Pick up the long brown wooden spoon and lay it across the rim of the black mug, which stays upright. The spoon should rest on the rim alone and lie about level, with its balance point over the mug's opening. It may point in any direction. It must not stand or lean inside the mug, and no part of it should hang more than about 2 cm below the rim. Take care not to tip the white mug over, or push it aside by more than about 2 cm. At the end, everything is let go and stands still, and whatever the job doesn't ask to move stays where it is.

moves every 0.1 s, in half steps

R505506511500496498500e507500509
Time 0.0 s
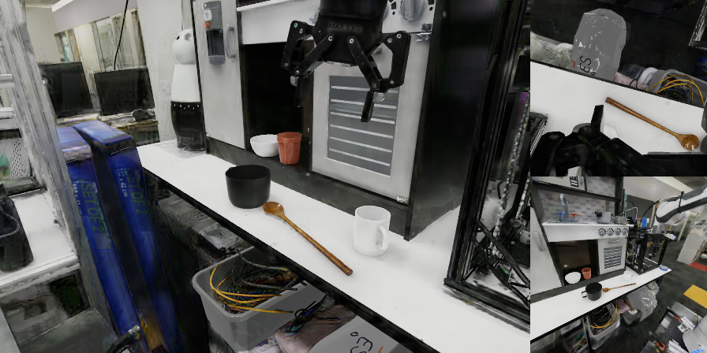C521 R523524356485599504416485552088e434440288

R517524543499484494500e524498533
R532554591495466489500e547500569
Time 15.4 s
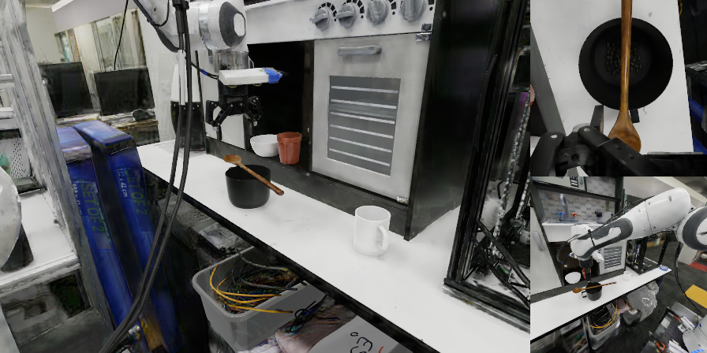C521 R480558462500600497411499454089e450464351

R495502507
R499502508
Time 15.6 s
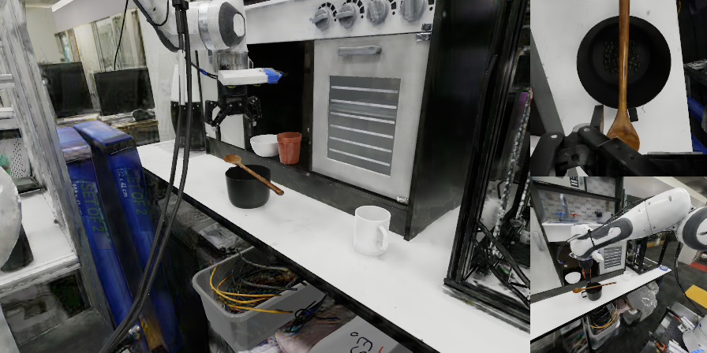C521 R480558462500600498411499454089e450464351

R501502506
R503502506
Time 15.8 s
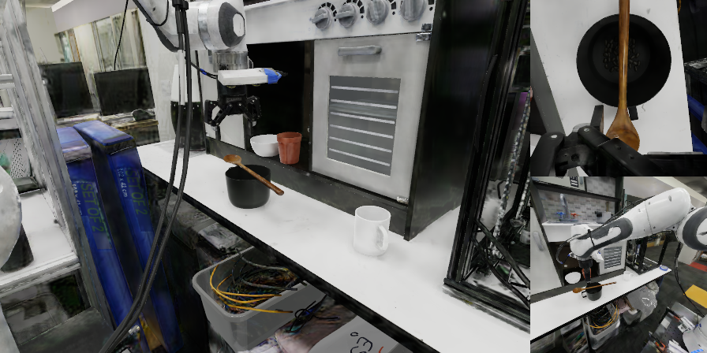C521 R479558463500600498411499454089e450464351

R503502504
R504502503
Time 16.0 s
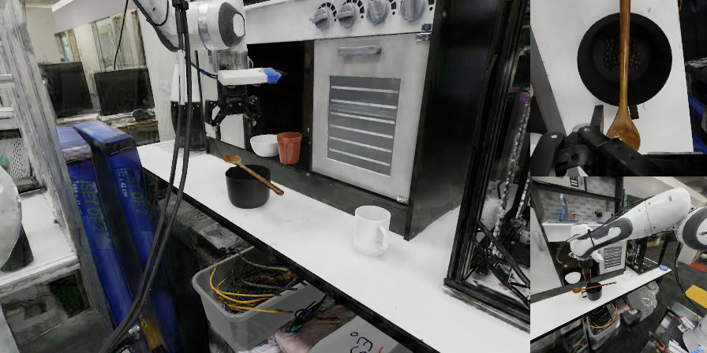C521 R479558463500600498411499454089e450464351

hold
hold
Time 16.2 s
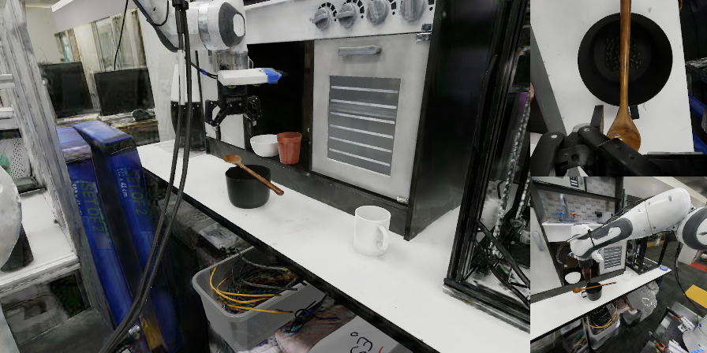C521 R480558463500600499411499454089e450464351

hold
hold
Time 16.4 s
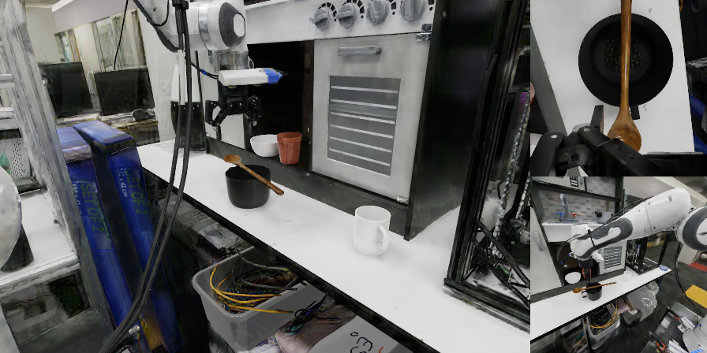C521 R480558463500600499411499454089e450464351

hold
hold
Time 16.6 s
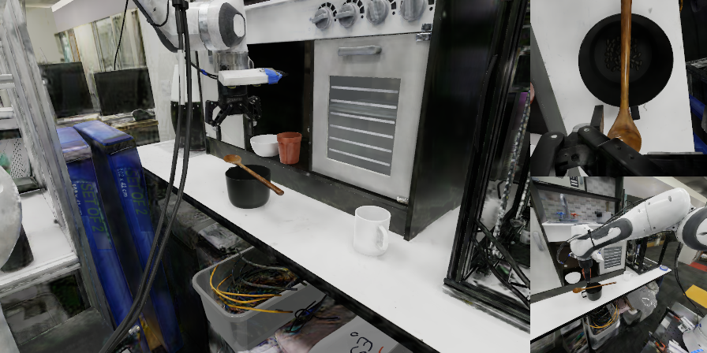C521 R480558463500600498411500454089e450464351

hold
hold
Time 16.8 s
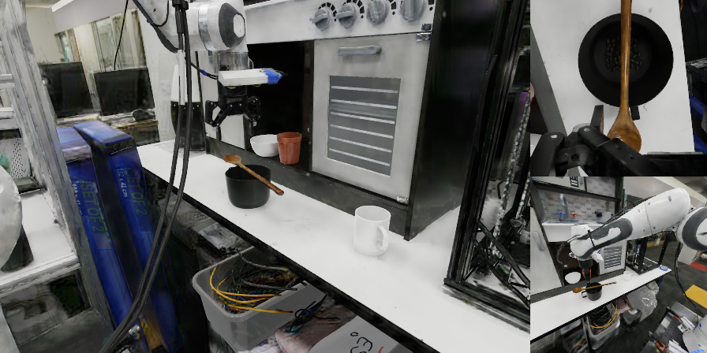C521 R480558463500600498411499454089e450464351

hold
hold
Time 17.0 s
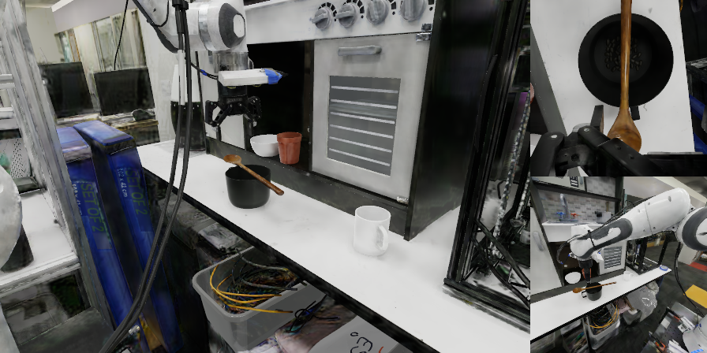C521 R480558463500600498411500454089e450464351

hold
hold
